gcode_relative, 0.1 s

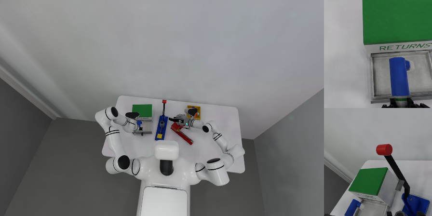R 428 -33 205, 44 67 -60, 42 -74 -52, 45. L 365 243 96, 29 1 -96, 4 -100 1, 21. Camera -170 18 1379, 51 3 -86, 6 -100 0

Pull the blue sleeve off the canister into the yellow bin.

T1 G91 G1 X-1.5 Y6.8 Z0.1 A1.7 B1.6 C0.2 S45.5
T2 G91 G1 X1.0 Y-10.8 Z6.2 A-1.8 B-1.1 C-0.5 S9.0
